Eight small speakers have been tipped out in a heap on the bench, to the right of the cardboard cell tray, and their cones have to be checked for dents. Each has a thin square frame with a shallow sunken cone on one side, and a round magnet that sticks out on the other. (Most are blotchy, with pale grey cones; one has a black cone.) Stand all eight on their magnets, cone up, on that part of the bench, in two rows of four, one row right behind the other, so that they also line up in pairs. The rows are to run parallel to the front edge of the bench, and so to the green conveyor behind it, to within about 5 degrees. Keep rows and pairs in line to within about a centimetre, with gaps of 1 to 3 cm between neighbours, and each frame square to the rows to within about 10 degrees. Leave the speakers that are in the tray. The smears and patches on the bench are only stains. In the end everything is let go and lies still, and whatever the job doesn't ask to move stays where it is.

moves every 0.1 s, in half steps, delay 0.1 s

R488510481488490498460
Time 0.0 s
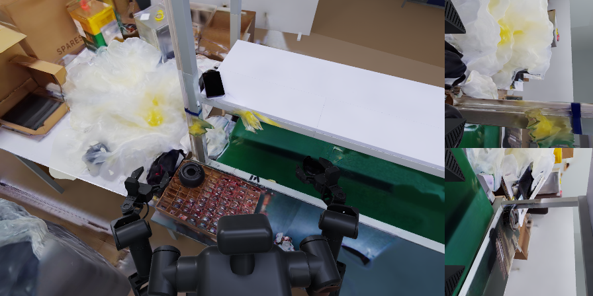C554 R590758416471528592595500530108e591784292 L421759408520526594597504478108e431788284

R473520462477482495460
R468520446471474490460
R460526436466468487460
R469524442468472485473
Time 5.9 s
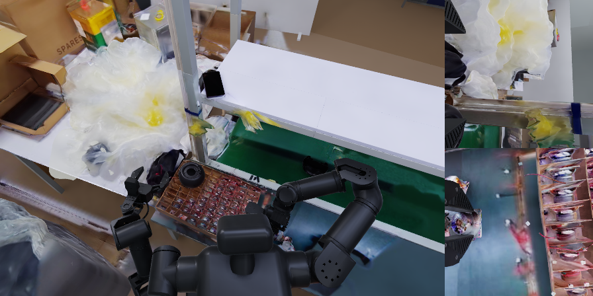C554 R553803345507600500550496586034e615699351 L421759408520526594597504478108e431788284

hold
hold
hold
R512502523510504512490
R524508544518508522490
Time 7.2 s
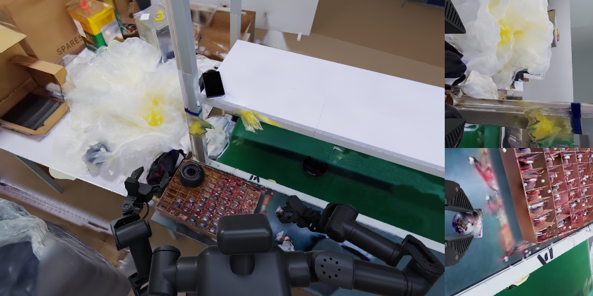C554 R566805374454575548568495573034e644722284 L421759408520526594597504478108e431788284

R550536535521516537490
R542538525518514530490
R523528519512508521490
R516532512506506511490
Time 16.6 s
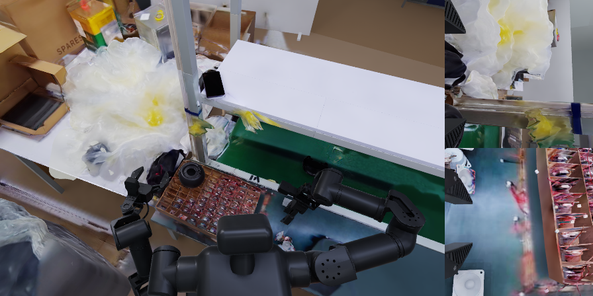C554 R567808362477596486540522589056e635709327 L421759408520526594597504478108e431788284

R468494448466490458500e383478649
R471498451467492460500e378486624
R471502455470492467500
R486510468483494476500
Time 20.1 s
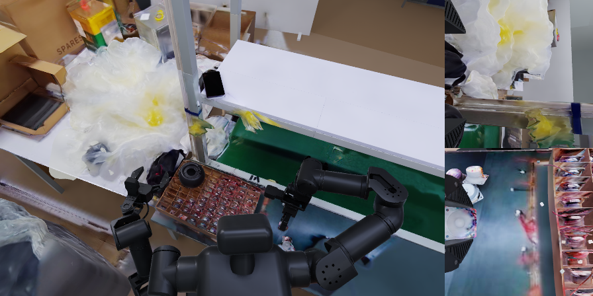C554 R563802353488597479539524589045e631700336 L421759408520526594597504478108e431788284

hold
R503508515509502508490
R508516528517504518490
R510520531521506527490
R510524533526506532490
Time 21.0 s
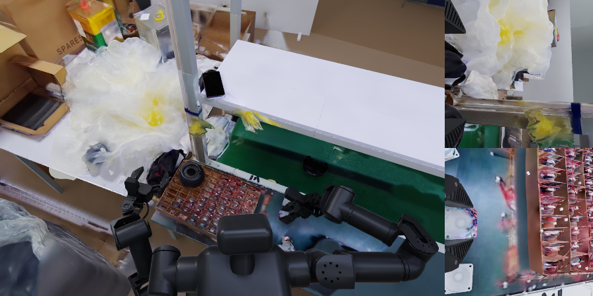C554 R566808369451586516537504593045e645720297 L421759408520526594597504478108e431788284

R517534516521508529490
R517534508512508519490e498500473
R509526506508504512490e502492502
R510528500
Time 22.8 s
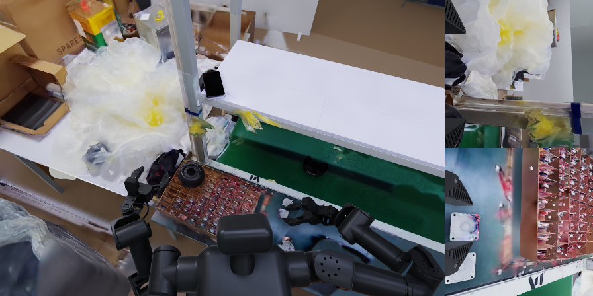C554 R571808368439575526532493595052e643722278 L421759408520526594597504478108e431788284

R503476439522460474500
R498486432520458474500
R498490432520458474500e492460461
R496490430520456474500e491456463
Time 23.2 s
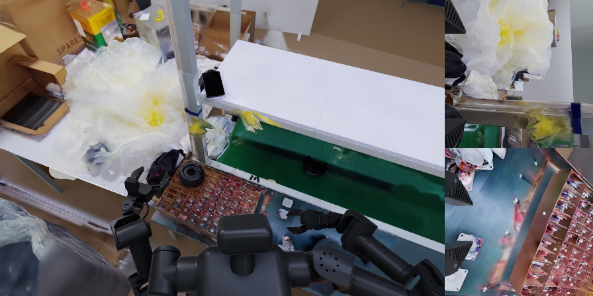C554 R571805356448583522498474596052e641718268 L421759408520526594597504478108e431788284

R497492426518456473500
R497492428520458474500
R496494430520458474500
R496496434517460475500
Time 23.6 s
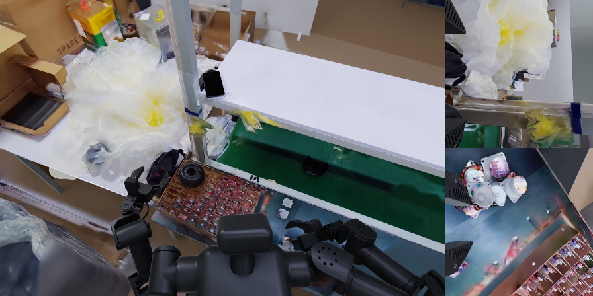C554 R571803341460589520461463584052e638710260 L421759408520526594597504478108e431788284

R496496440515464477500e481452472
R495502458509478486500e489466485
R494510472504488493500
R497508487
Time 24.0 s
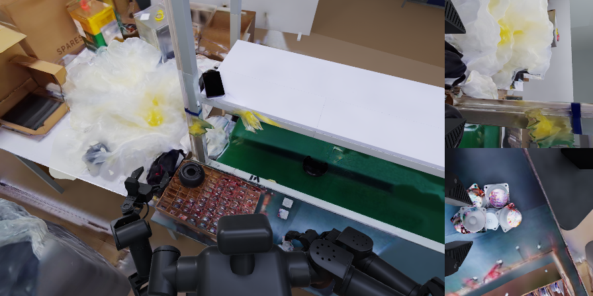C554 R570804332467592521442463572052e636704256 L421759408520526594597504478108e431788284

R497502495
hold
hold
R493518503
R487534505502500500500
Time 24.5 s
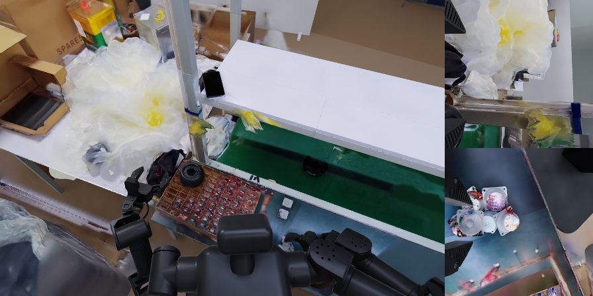C554 R569805332467592521441463572052e636704257 L421759408520526594597504478108e431788284

R487534503
R489526502
R493518505
R495514503
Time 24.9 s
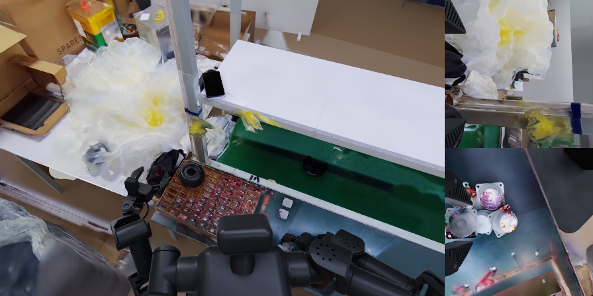C554 R567811333467592521441462572052e639707262 L421759408520526594597504478108e431788284

R499508504502500502481
R500504502502500502481
R502502500500500500486
R502502500500500498490
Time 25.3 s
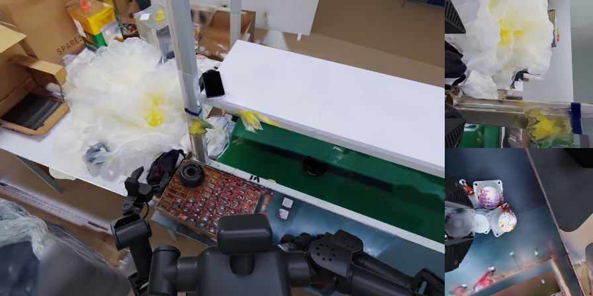C554 R566812333465591521441461571044e640708263 L421759408520526594597504478108e431788284

R502500500500500498490
R502500500500500500490
R502492500
R504484501
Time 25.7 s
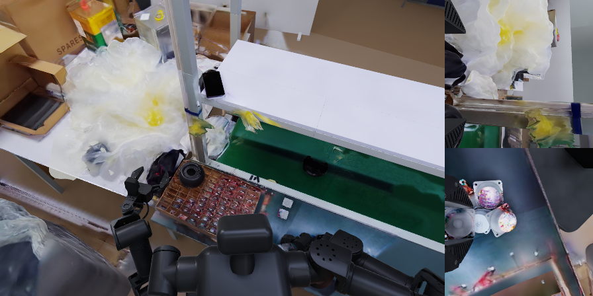C554 R566811333466591521441461571044e639707262 L421759408520526594597504478108e431788284

R505466505498504502490
R504452509495508503490
R512446529491524512490
R518446541485536521490
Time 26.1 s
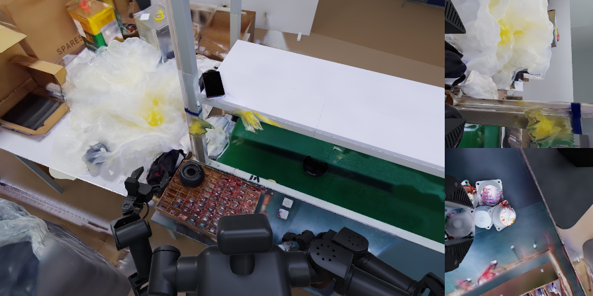C554 R566803334462590519450463578044e637706258 L421759408520526594597504478108e431788284

R526462542486534518490
R523474537489528512490
R514488521495516505490
R506496509
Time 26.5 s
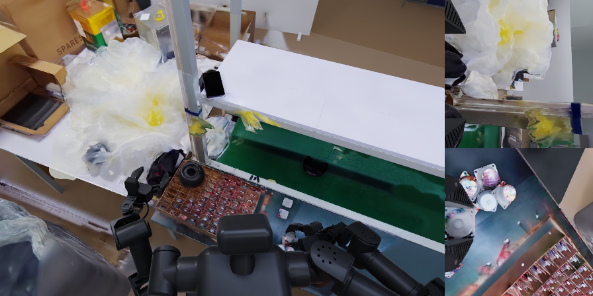C554 R570797340457588519470466589044e636707255 L421759408520526594597504478108e431788284

hold
hold
hold
R512506523497508505490
R520514543494516511490
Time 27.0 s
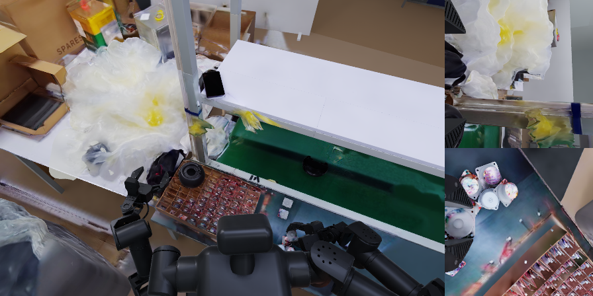C554 R570797342455587519473467590044e637709257 L421759408520526594597504478108e431788284

R534524564489524514490
R537528575486530518490
R544532585484532519490
R543532587484534519490e526512581
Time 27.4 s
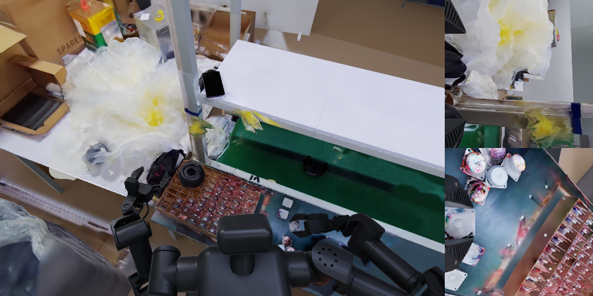C554 R577802356448583520497474597044e641713268 L421759408520526594597504478108e431788284

R547532589484536519490e522506582
R546536581482534519490
R540534572484532517490
R532530560484530517490
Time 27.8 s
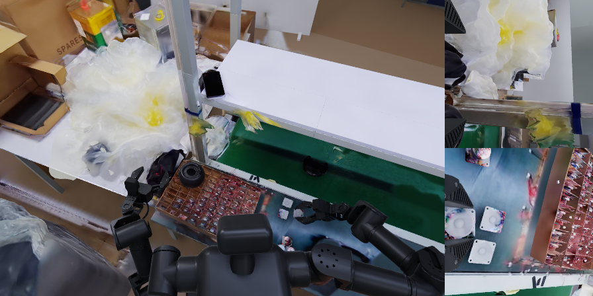C554 R586808373442578525525488596044e645716282 L421759408520526594597504478108e431788284

R524526544487526516490
R520524533489522512490
R510520519492514507490
R508518512497506504490
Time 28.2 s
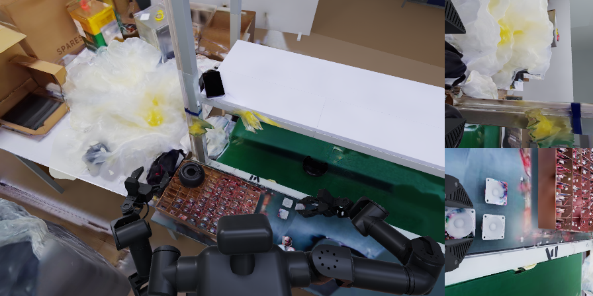C554 R589813381439574528541498591044e645717289 L421759408520526594597504478108e431788284

R503514505
R504514501
R500508500500500500514
R500504498500500500509
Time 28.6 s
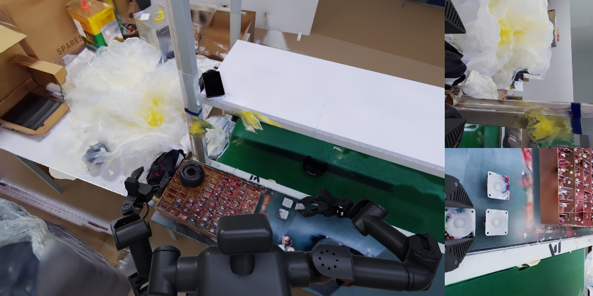C554 R590815381439574529541499591046e645718291 L421759408520526594597504478108e431788284

R500502498498500500506
hold
hold
hold
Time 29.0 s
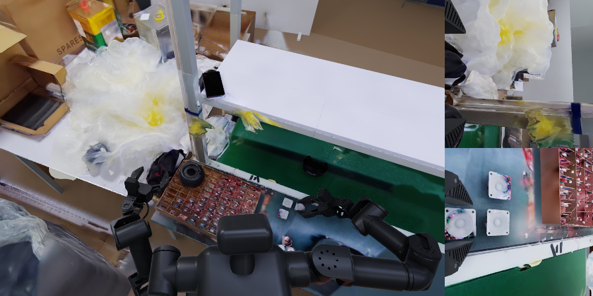C554 R590815381439574528541499591052e645718291 L421759408520526594597504478108e431788284

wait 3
R505488497
R509474496
R503472486502482500500
R493476476502462500500
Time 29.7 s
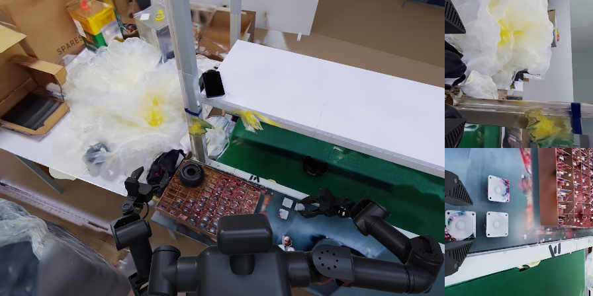C554 R590811378437574524535500594052e645717291 L421759408520526594597504478108e431788284

R489488473502450498500
R483494472502444498500
R480500469500440498500
R480502467500438498500
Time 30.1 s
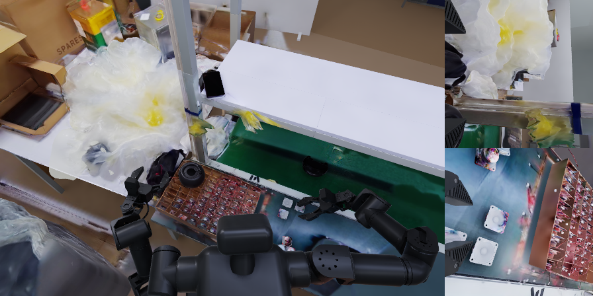C554 R585809371432574496494500600052e644718300 L421759408520526594597504478108e431788284

R480502467500440498500
R481504465500440498500
R481506463498440500500
R481506465498440500500
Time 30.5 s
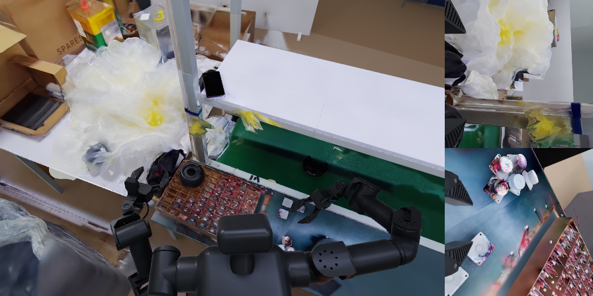C554 R581809363441574467451499587052e641719316 L421759408520526594597504478108e431788284

R481506465500440498500
R479504465500440498500e467524560
R479502465500438500500e463528558
R474504466500438502500
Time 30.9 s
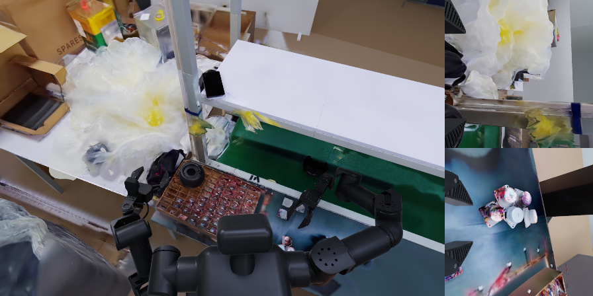C554 R577809355462574444417500556052e634721331 L421759408520526594597504478108e431788284

R476506466500442500500
R476504466500446500500
R482506470500464500500
R485510472500480500500
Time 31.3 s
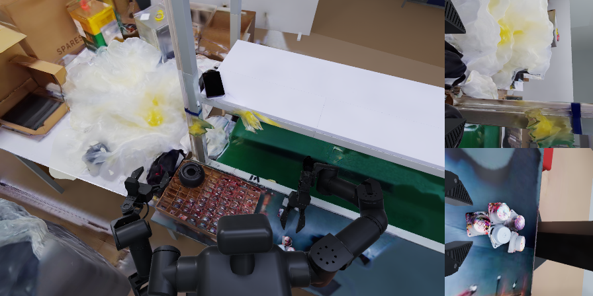C554 R572810349485574434403500523052e627724340 L421759408520526594597504478108e431788284

R495508483498492500500
R497504493
hold
hold
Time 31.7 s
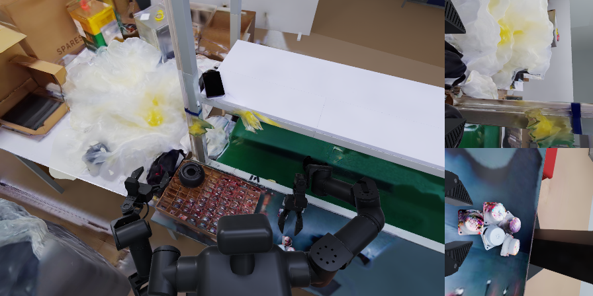C554 R571811347487573433402500519052e626725341 L421759408520526594597504478108e431788284

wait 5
R499514487
R497526475
R499526473500498502500
R499522477
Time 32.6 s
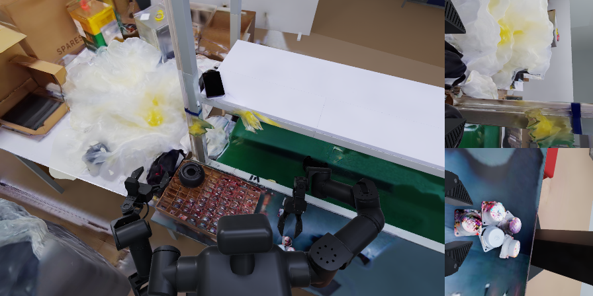C554 R571815343487573433402500519052e626726341 L421759408520526594597504478108e431788284

R499516485
R498510489
R499504496500500500469
R500502498500500500469
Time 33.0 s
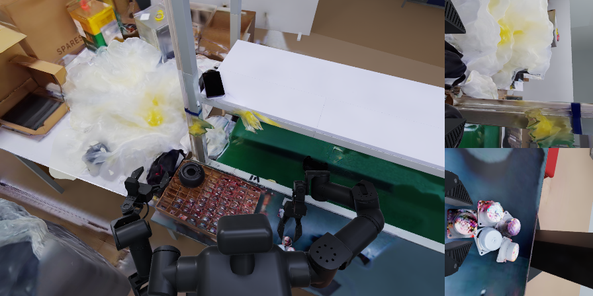C554 R571817341487573433402499518044e626727340 L421759408520526594597504478108e431788284

R500500500500500500477
R500500500500500500488
R500500500500500500488
R500500500500500500488
R500492500
R500482500
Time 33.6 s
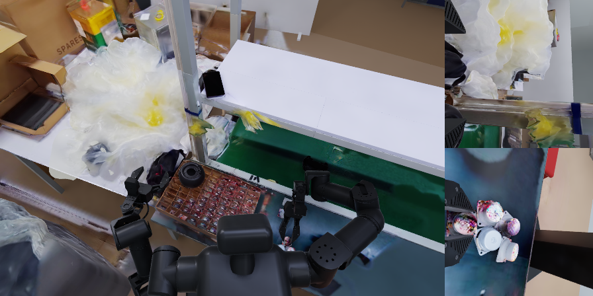C554 R571817340487573433402500518034e627726339 L421759408520526594597504478108e431788284

R504464503506500499490
R507452506511500498490
R521448515532500494490e552446439
R534448521551500492490
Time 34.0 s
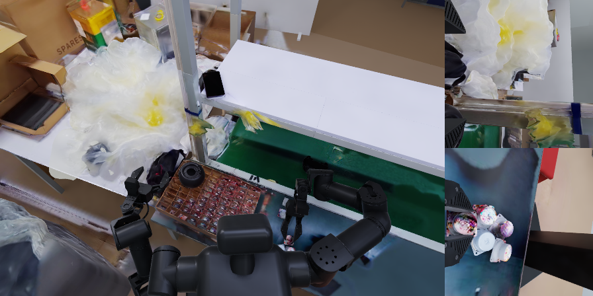C554 R573809341490580441402501518034e632722332 L421759408520526594597504478108e431788284

R531456519548500494490
R521468517540500496490
R509482508521500498490
R499492504506502501490
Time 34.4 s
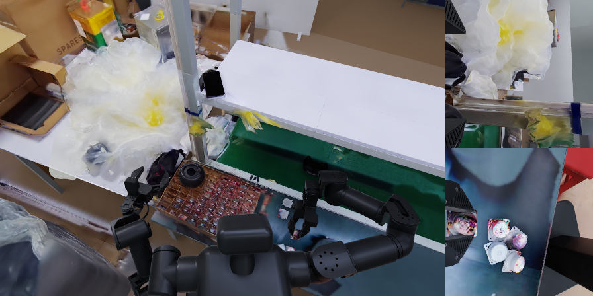C554 R579803344493593464402500518034e641716318 L421759408520526594597504478108e431788284

hold
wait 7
R517506506517500495490
R535512509532500492490
R540510504544500493490
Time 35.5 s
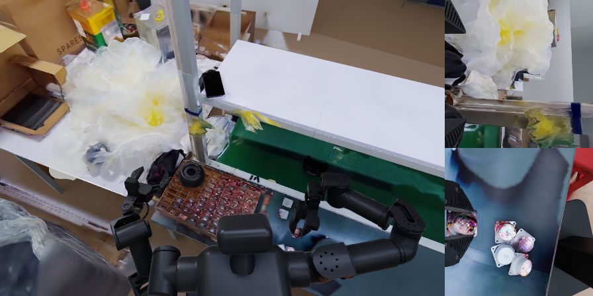C554 R583804346496597476402501518034e643716308 L421759408520526594597504478108e431788284

R542510507553500493490
R540508504555500491490
R542510505555500491490
R537512500553500491490
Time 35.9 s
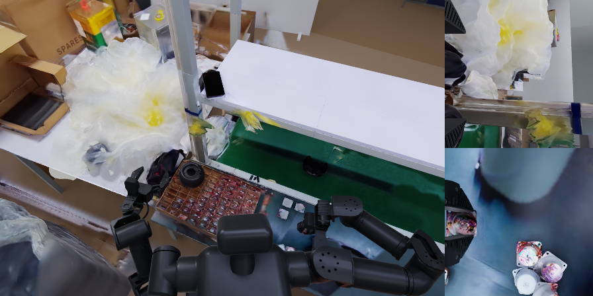C554 R593807350504598519402500518034e643717281 L421759408520526594597504478108e431788284

R538512496553500491490e457488346
R530514494546502493490e445484362
R532518484538502494490
R523518488531502496490
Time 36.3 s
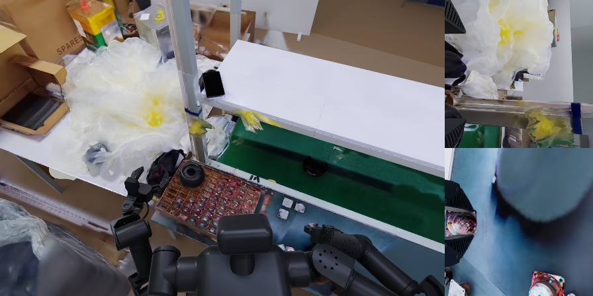C554 R601809352510583554401501517034e634717254 L421759408520526594597504478108e431788284

R519518490525504497490
R510520492516502499490
R510524492508502500490e488498487
R507520497e504496503
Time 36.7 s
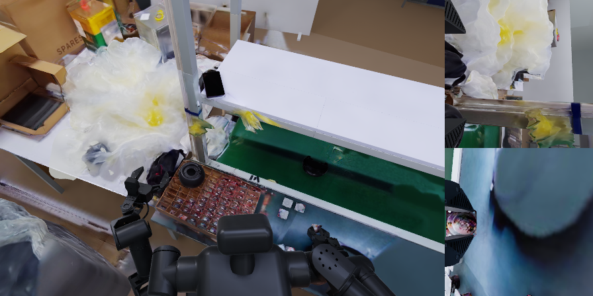C554 R605812352513574566402501518034e626718242 L421759408520526594597504478108e431788284

R498520491
R497510495498500502524
R498504498500500502524
R500502500500500500519
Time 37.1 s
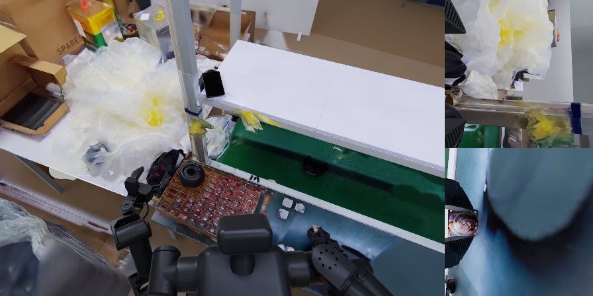C554 R605814351512574566402500518050e627718242 L421759408520526594597504478108e431788284

R500502498500500500508
hold
hold
R499504496
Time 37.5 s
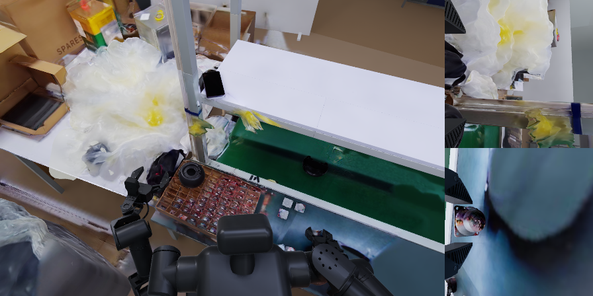C554 R605814351512574566402500518056e627718242 L421759408520526594597504478108e431788284

R499504496
R500502498
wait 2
R500502500489500502500
R500502500479500504500
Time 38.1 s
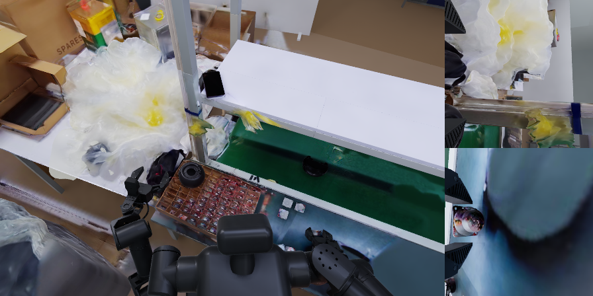C554 R605815350512577562402499519056e629717246 L421759408520526594597504478108e431788284

R502496509469496504500
R504496511460496504500
R506492520458494504500
R507494518454494507500e556478644
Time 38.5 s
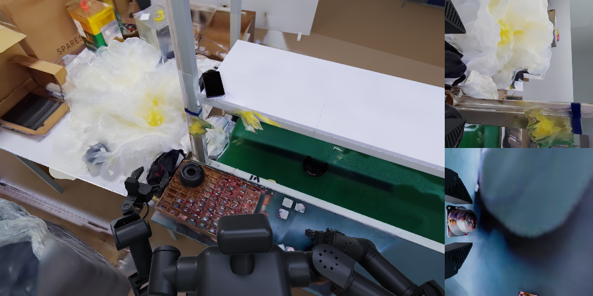C554 R604816349506593537402500518056e639716264 L421759408520526594597504478108e431788284

R508494518452496506500e542478650
R508498512450496504500
R506502511452496506500
R504502511451498508500
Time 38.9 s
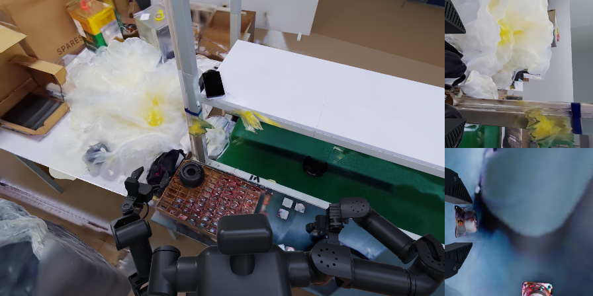C554 R605815350500600500401500516056e644715293 L421759408520526594597504478108e431788284

R507502508450498506500
R505504507448496505500
R503506507452498506500
R505508505458500505500
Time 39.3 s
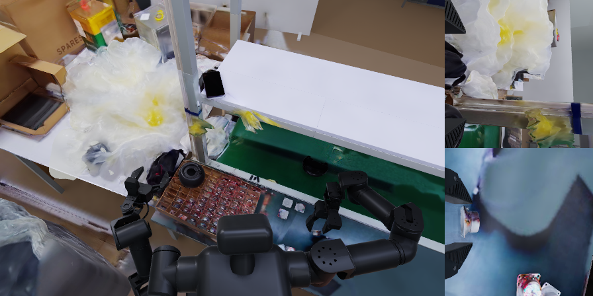C554 R605815351494593464401500514056e640719319 L421759408520526594597504478108e431788284

R506510501467500503500
R506510499473498502500
R505512495485498501500
R503516495
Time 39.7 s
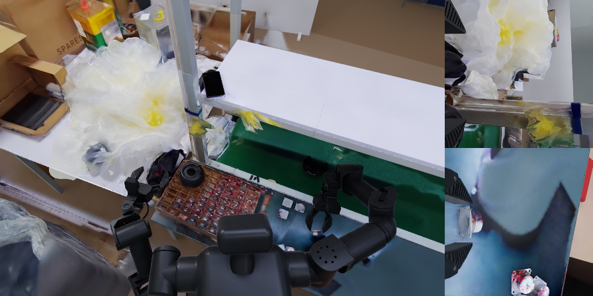C554 R606816351492584447401500514056e633723332 L421759408520526594597504478108e431788284

R501508494500500500476
R498502498500500500476
R500500500500500500483
R498500500500498500490
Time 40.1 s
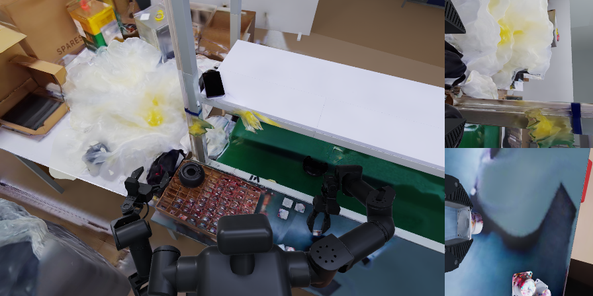C554 R606817351492584447401500514044e632724333 L421759408520526594597504478108e431788284

R498500498500498500490
R498500498500500500490
R500490500
R500482500
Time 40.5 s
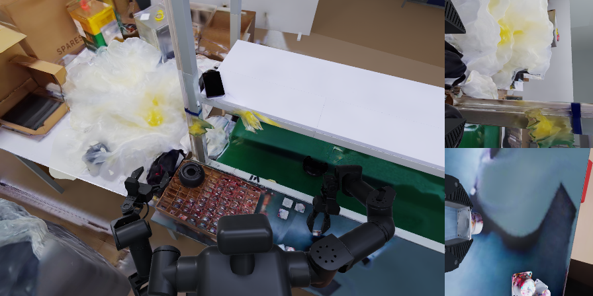C554 R606816351492584447401500514044e633723332 L421759408520526594597504478108e431788284

R495464503504500499490
R491452504509500498490
R476448515530504494490
R466448524548508487490
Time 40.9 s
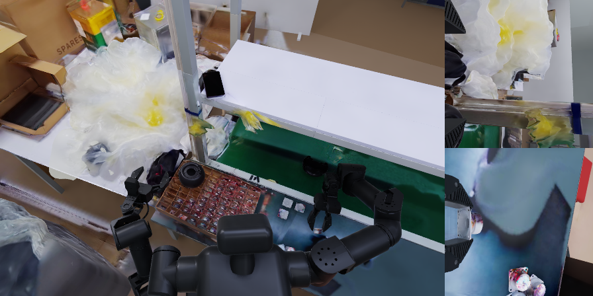C554 R605809352495589455401503516044e637719324 L421759408520526594597504478108e431788284

R462454525547508491490
R465466519538504494490
R482484508519502496490
R491492502506500499490
